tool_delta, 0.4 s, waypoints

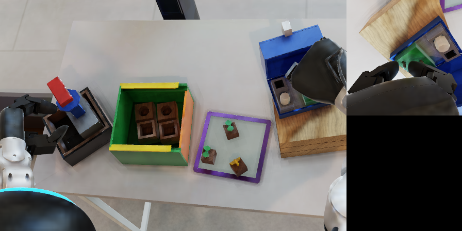R 75 751 386, 15 95 27, -86 0 51, 15, tips -20 77 127, -19 96 121, -51 43 53. L -394 769 384, 67 58 46, -54 -4 84, 35, tips 20 58 127, 16 95 125, 47 33 51. Camera 854, -20 88 42, 97 23 0

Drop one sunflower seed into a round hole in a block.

R501500502501500499506i500499500 L495504494499499503506i500499500
